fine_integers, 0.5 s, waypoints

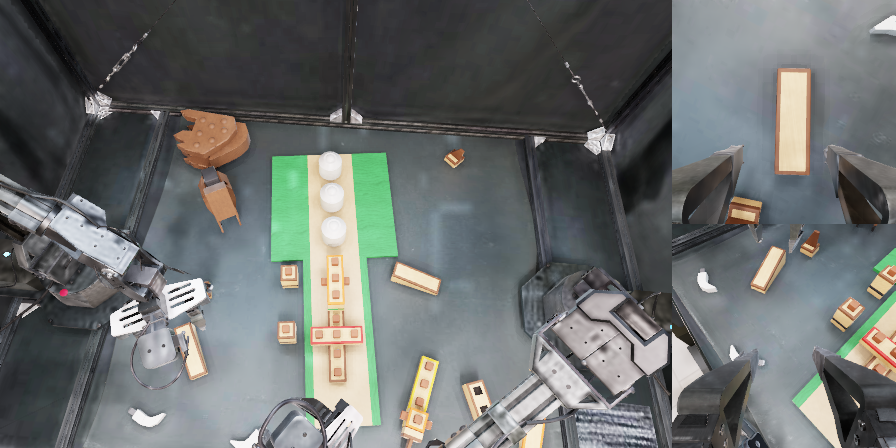R -230 56 127, 48 66 -58, 81 -58 0, 47. L -105 253 66, -23 -16 -96, -47 88 -4, 58. Camera -260 -17 867, 44 2 -90, 8 -100 1
-23026,5577,12674,-21948,-11324,-11405,4732,-10516,25322,6637,6962,-27859,1508,5849

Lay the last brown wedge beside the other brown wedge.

-23027,5567,12654,-21949,-11331,-11409,4792,-11202,25730,3123,6857,-28067,935,5866
